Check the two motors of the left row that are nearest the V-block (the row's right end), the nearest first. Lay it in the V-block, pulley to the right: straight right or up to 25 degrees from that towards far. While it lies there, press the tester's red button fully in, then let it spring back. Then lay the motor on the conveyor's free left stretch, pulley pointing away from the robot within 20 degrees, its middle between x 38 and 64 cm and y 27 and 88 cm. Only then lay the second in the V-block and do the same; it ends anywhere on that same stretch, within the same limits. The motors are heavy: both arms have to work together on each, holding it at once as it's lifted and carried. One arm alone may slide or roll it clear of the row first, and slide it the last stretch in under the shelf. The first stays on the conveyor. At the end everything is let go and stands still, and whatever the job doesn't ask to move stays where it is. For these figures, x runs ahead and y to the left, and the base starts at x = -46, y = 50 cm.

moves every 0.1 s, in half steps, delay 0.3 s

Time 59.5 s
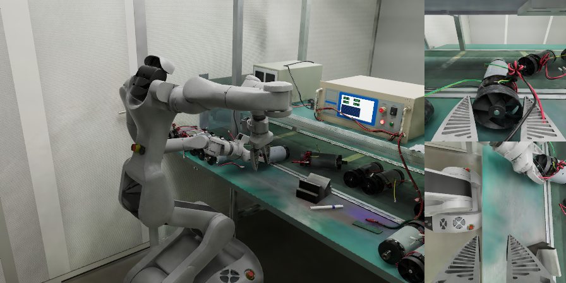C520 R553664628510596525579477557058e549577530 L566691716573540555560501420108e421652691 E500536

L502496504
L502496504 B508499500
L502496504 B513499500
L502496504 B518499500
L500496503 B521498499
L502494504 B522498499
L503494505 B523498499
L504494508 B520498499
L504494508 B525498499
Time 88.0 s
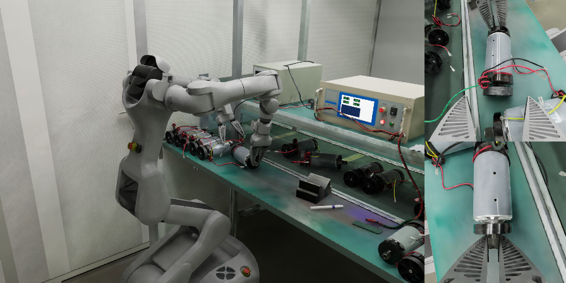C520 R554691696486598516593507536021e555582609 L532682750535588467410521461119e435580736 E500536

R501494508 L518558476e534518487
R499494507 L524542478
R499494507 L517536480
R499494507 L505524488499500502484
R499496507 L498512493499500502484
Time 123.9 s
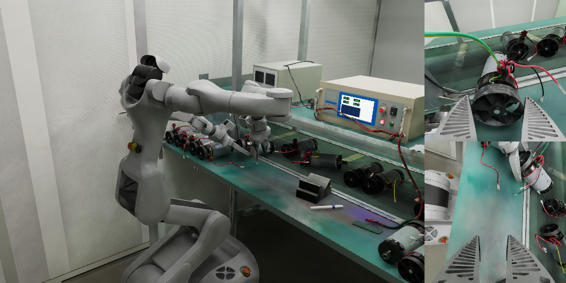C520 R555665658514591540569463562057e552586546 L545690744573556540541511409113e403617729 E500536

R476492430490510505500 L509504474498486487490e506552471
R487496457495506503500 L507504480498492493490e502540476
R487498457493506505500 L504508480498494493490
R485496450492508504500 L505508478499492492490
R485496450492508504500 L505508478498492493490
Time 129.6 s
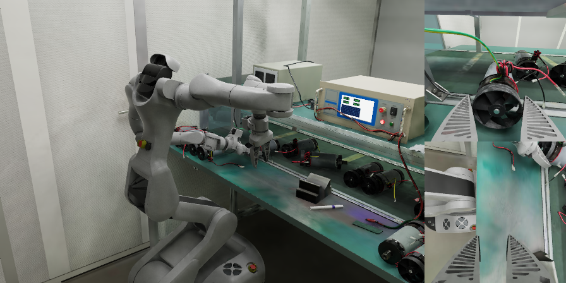C520 R553666639508597524579479558057e552580542 L559691743570538561566499425109e416647712 E500536

L500500506 B523502498
L502500510 B523502498
L501500508 B520502499
L499500504 B523502499
L499500507 B524502499
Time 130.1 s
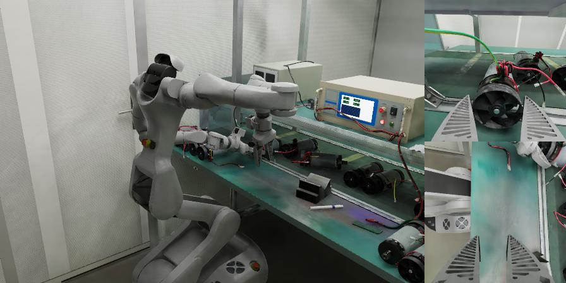C520 R557666642508597524579479558057e556580545 L563691745570538560566498425109e420647715 E500536

L501500508 B524502499
L502502513 B524502498
L506504518e505496507 B523502498
L508504522e508494506 B525502498
L506500521e505494507 B523502498
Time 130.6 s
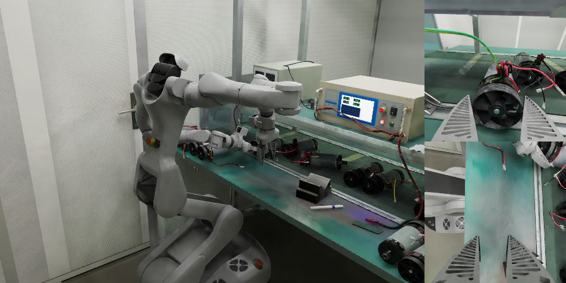C520 R562666646508597524579479558057e560580548 L566691748570538560566498425109e424647718 E500536

L504502514 B521502499
L501500508 B523502499
L504502514e506496505 B523502498
L504500511 B522502498
L504500514e505496504 B523502498
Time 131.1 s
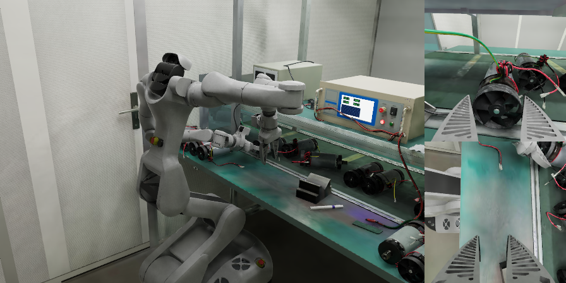C520 R565666648508597524579479558057e563580551 L570691751570539560566498425108e427647721 E500536

L504498514e503496505 B524502498
L504498514e505496504 B521502499
L504498511 B521502499
L506498515e506496505 B520502499
L506498515e506496505 B521502499
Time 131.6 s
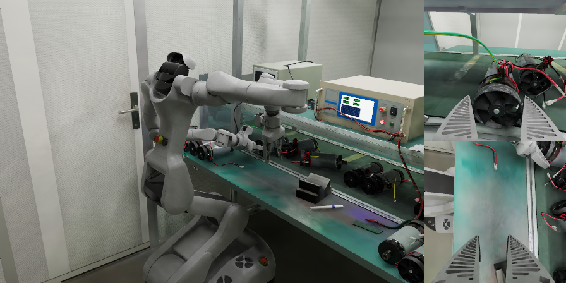C520 R569666652508597524579479557057e567580554 L574691755570539560566498425108e432647725 E500536

L507500516e506496505 B523502499
L504496514 B523502499
L500498506 B523502498
L499498504 B523502499
L499500507 B523502498
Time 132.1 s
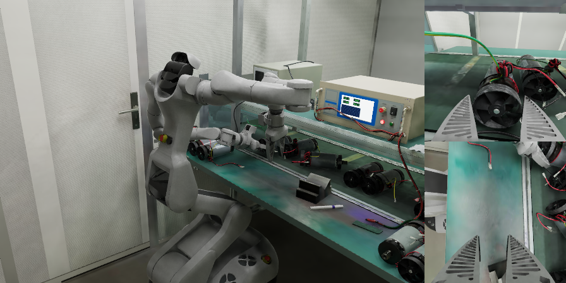C520 R573666656509597524579479557057e571580558 L579691759570539560566499424107e436647729 E500536

L499500507 B521502498
L499500507 B524502499
L500500506 B521502499
L501500508 B520502498
L503502513 B520502499
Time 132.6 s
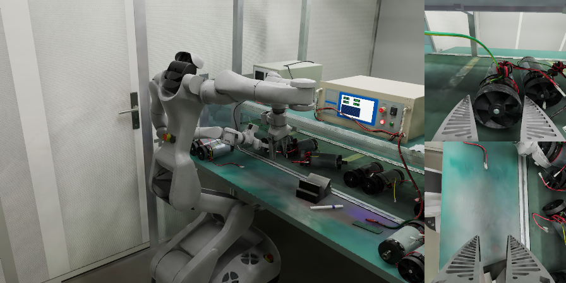C520 R577666658509597524579479557057e575580561 L583691762570538560566498424107e440647732 E500536

L504502517 B521502498
L504502517 B521502498
L506502518e505494507 B521502498
L503500513e503496505 B521502499
L503502513 B524502498
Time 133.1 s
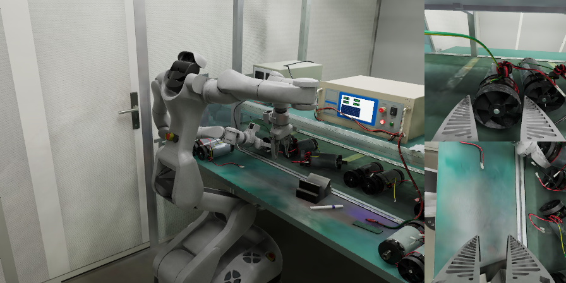C520 R579666660509597524579479557057e577580563 L584691763570539560566497425107e442647734 E500536

L498502506 B521502498
L498502506 B521502499
L499502507 B520501499
L499502507 B521501499
L499500507 B522502498
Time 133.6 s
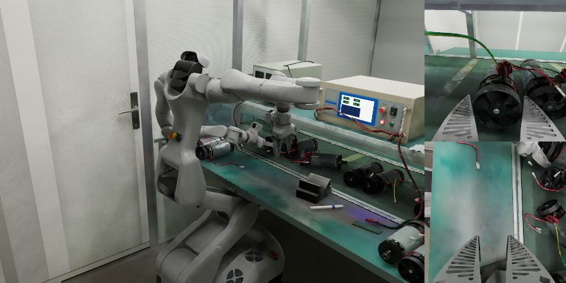C520 R582666663509597524579479557057e580580566 L589691767570538560565498424107e446647737 E500536

L501500511 B523502498
L504502514 B523502498
L507502519e506496505 B519502498
L508504522e508494506 B515502498
L509504523e509494508 B513502499
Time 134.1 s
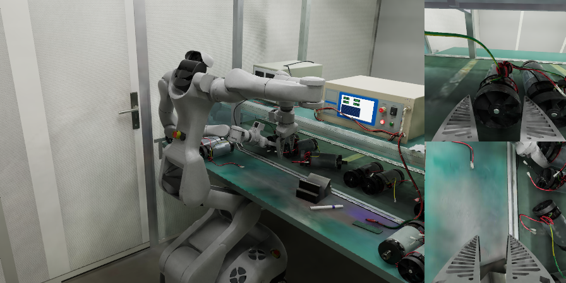C520 R586666667509597524579479557057e584580569 L592691769570539560566497425106e449647740 E500536

L512504523506502502490e511494509 B512502499
L512504523506502502490e512494507 B510502499
L515504526506502502490e514492512 B507501499
L517506530507502504490e517492511
L517504527507502504460e515492510
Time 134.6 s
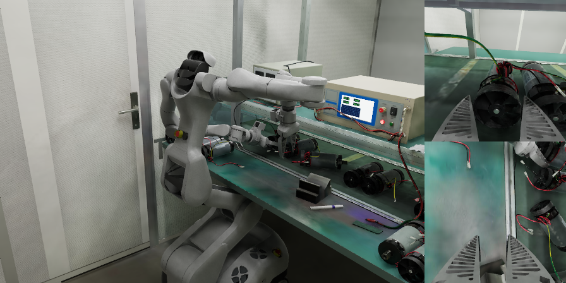C520 R589666669509597524579479557057e586580571 L593691769570539560566496425105e450648742 E500536

L518506528507504504460e517490514
L510498519504502501460
L510500516e509494508
L505498512e506496505
L505498509e506496505
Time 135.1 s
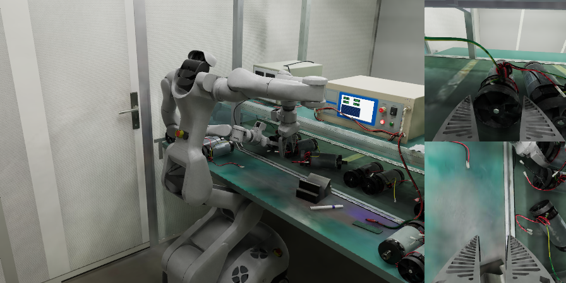C520 R589666669509597524579479557057e587580572 L594691771570538560566498424103e452647742 E500536

L510500513e509494508
L507496514e508494506
L505496509
L499498504
hold
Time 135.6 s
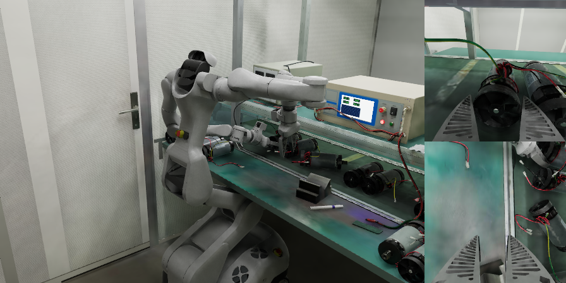C520 R589666669509597524579479557057e587580572 L595691773570538560565498424102e452647743 E500536

L497504500
L494508498
L491514498
L491518498e487520469
L490522497e485524462
L491528492
L491524492499500504519
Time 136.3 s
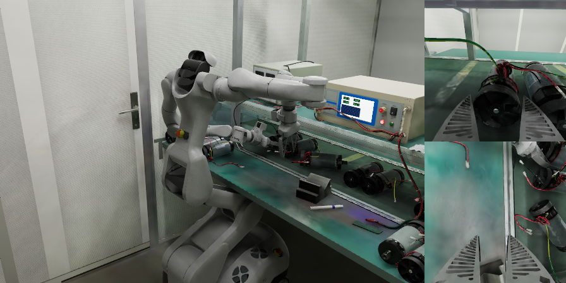C520 R589666669509597524579479557057e587580572 L596692773571537560565499424102e452647743 E500536

L494512495500500503519
L495508496500500503518
L494516492497500503505
L494518492
L494520492
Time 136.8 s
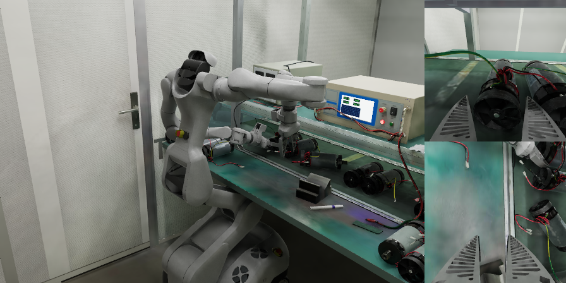C520 R589666669509597524579479557057e587580572 L595693774571536561565499424117e451650739 E500536

L494518492
L472510474
L449500458
L462498468e457516461
L463496472e457520451
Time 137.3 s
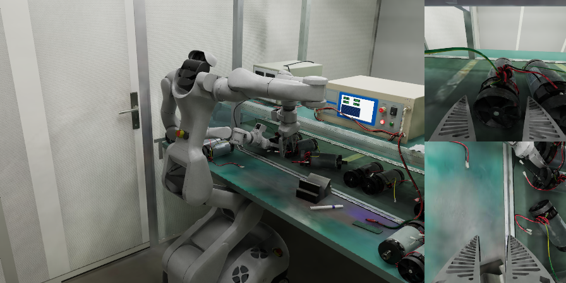C520 R590666669509597524579479557057e587580572 L594694773571537560565499424119e450650738 E500536

L461500460
L462500461
L476498482
L480494486e475512461
L480492486e471514453
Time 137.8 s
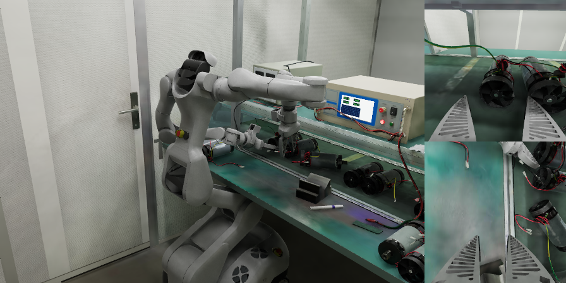C520 R590666669509597524579479557057e587580572 L585692765571538560565499424119e441653731 E500536

L479500475
L484498482
L488494490
L488496495e484506469
L488496495e485508462
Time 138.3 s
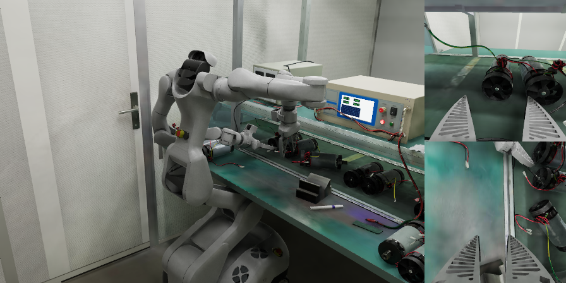C520 R590666669509597524579479557057e587580572 L580691761570538560565499424119e435654724 E500536

L490500487
L492498488
L492496494
L495496496e493504481
L497496500e496504483
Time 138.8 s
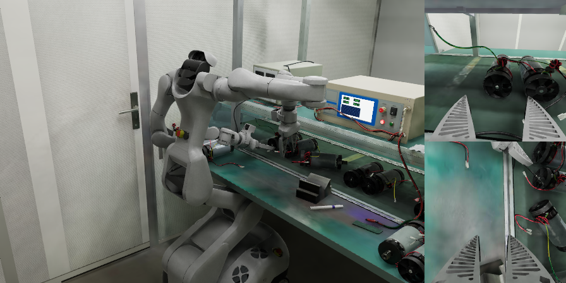C520 R590666669509597524579479557057e587580572 L578690759570538560565499424119e432655719 E500536

L498500496
hold
hold
L501496498
hold
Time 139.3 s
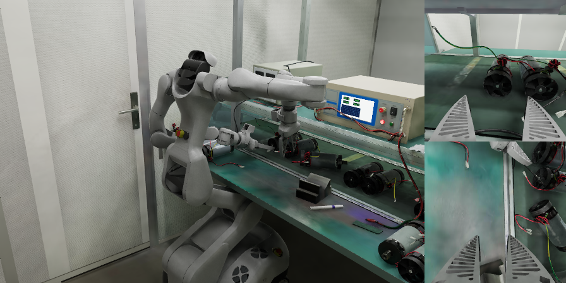C520 R590666669509597524579479557057e587580572 L577690759570538560565499424119e431656717 E500536

hold
hold
hold
hold
hold
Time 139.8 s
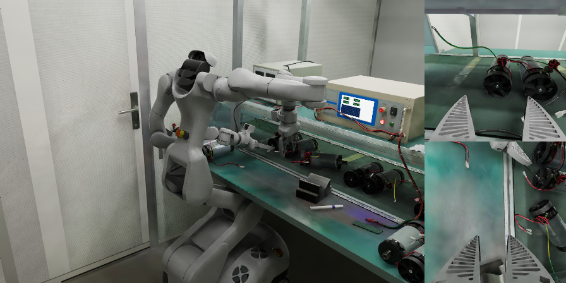C520 R590666669509597524579479557057e587580572 L577690759570538560565499424119e431656717 E500536

hold
hold
hold
hold
hold
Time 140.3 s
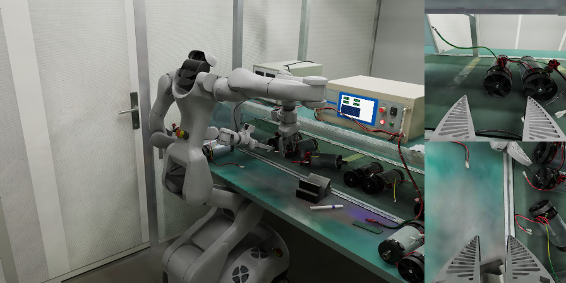C520 R590666669509597524579479557057e587580572 L577690759570538560565499424119e431656717 E500536

hold
hold
hold
hold
hold
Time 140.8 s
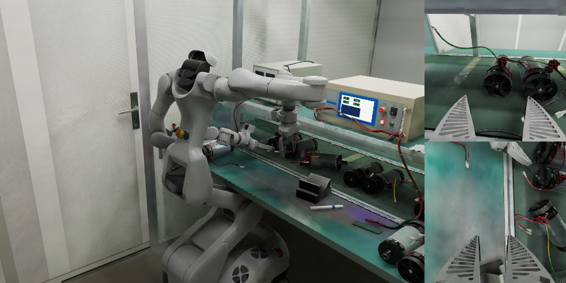C520 R590666669509597524579479557057e587580572 L577690759570538560565499424119e431656717 E500536

done
